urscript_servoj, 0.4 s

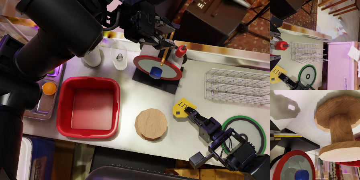R joints 37 -28 -8 -120 66 -39 20, 302 -160 76, 60 65 -47, 35 31 88, 6. L joints -53 26 -37 -119 18 76 -63, 445 -16 336, 8 -77 -64, -100 -9 -1, 36. Camera 183 25 802, 22 4 -97, 17 -99 0
servoj([0.6380, -0.4801, -0.1380, -2.1017, 1.1484, -0.6791, 0.3517]) # right
rq_move(240) # right
servoj([-0.9204, 0.4548, -0.6444, -2.0816, 0.3058, 1.3306, -1.1043]) # left
rq_move(168) # left

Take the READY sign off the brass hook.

servoj([0.6220, -0.4538, -0.0967, -1.9948, 1.3230, -0.6853, 0.1884]) # right
rq_move(251) # right
rq_move(169) # left
